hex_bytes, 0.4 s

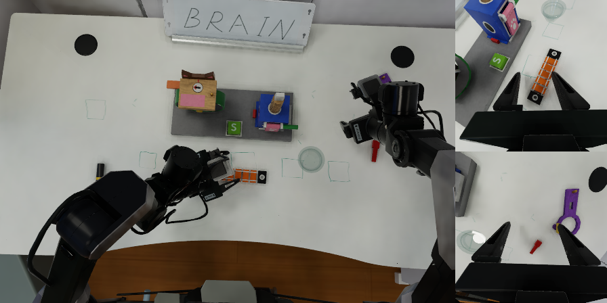R 310 882 231, -5 89 45, 94 -12 33, 97. L 3 912 118, 72 61 33, 36 8 -93, 65. Camera 951, 0 99 17, 100 0 0

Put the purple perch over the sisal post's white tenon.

7A896385A687852B4300071080371250971B9BA552
